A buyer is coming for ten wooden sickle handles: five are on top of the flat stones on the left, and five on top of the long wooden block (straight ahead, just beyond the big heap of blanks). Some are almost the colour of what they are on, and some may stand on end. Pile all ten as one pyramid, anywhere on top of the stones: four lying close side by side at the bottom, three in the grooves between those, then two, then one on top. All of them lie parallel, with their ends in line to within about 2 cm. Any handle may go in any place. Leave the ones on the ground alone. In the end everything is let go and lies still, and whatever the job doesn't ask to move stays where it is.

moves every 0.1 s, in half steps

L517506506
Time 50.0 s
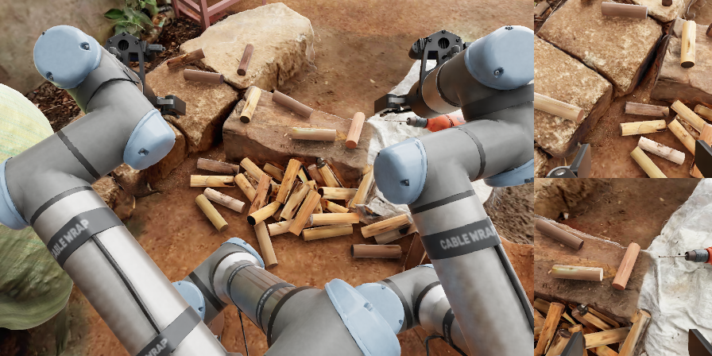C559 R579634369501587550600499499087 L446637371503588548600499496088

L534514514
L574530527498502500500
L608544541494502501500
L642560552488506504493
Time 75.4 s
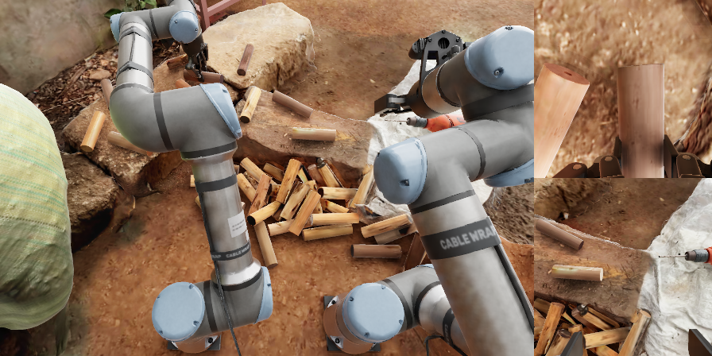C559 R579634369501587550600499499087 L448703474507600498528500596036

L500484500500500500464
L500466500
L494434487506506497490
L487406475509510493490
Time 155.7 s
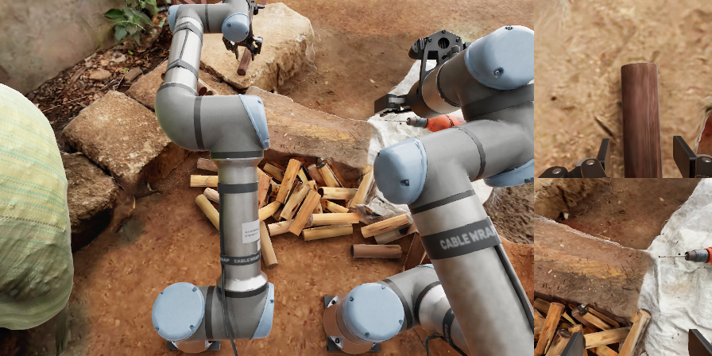C559 R579634369501587550600499499087 L486701497504598518598500481057

L500520502
L500514502
L500510500500498500460
L500506500500498500460
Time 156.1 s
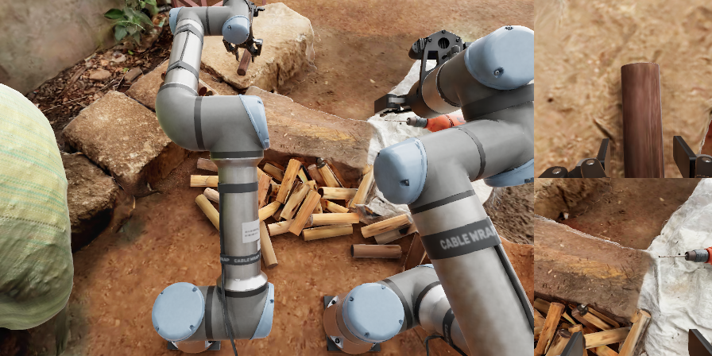C559 R579634369501587550600499499087 L486702497504598518598500481057

L500504500500498500460
hold
L500502500500500500460
L500502500500500500467
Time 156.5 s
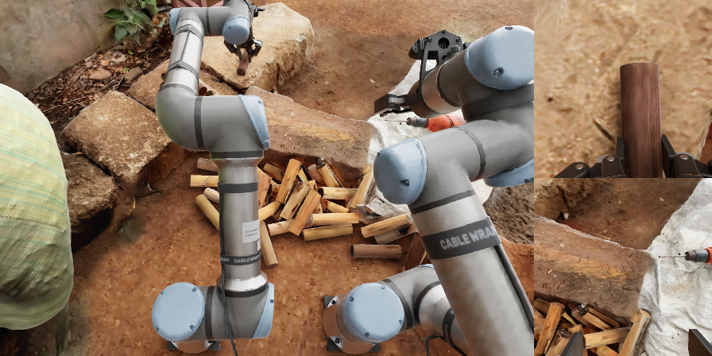C559 R579634369501587550600499499087 L486703497504598518598500482033

L500502500500500500468
L500486500500500500468
L500468500
L484438484500496500490
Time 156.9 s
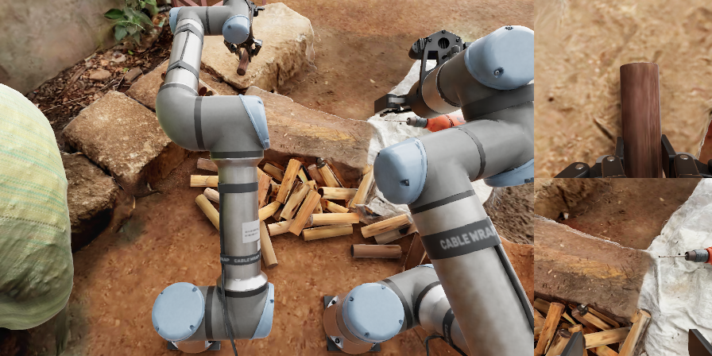C559 R579634369501587550600499499087 L486702497504598518598500482033

L468412468500492500490
L436398440500470502490
L408390415500450502490
L390398397500430502490
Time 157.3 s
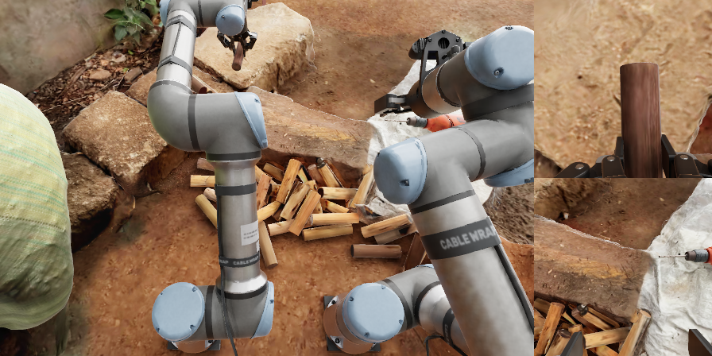C559 R579634369501587550600499499087 L480691491501598518600500492033

L378404385500416502490
L374408379502406502490
L371412377502402502490
L371414375502400502490
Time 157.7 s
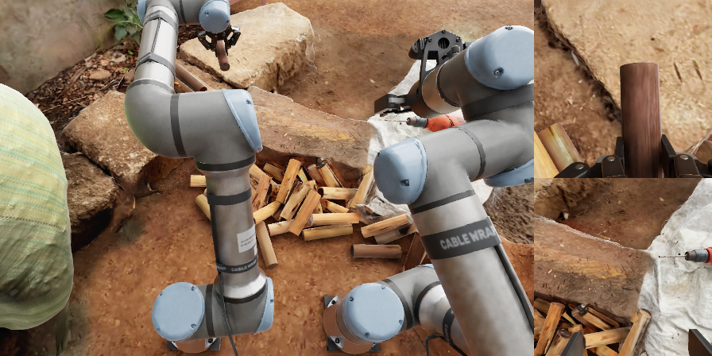C559 R579634369501587550600499499087 L465680478494598517596501529033

L369414376502400502490
L373418377502410502490
L376422379500420502490
L394440397500442502490
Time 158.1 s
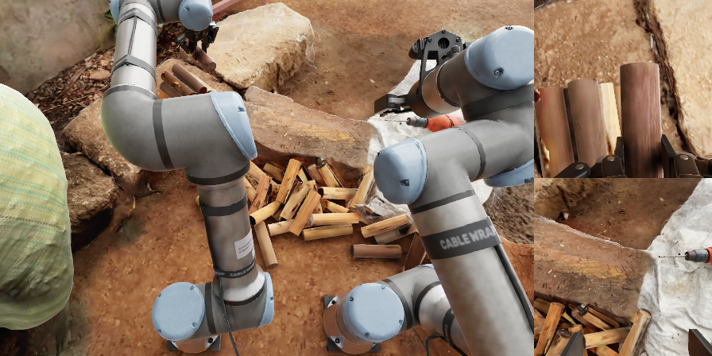C559 R579634369501587550600499499087 L450671463487598514578501563033

L412458414500462502490
L442474441500478500490
L463486462500488500490
L481492478
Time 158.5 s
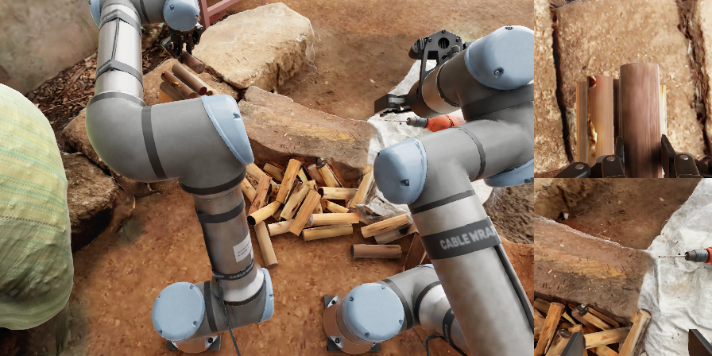C559 R579634369501587550600499499087 L441667455485598512570502572033

L491494489
L495496493
L498496496
L498496496
L498496496
L498496498
L498496498
L498496498
L498496498
L498496498
L498496498
L500496498
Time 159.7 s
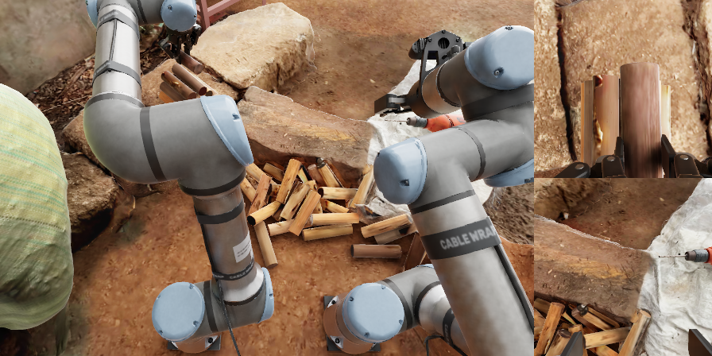C559 R579634369501587550600499499087 L440667454485598512569502572033

hold
hold
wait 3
L491516495
L485528490
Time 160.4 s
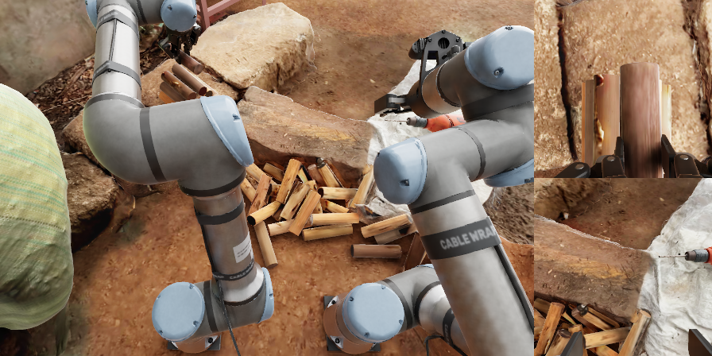C559 R579634369501587550600499499087 L440667454485598512569502573033

L478544487502502500490
L474556483
L478560485
L482562488
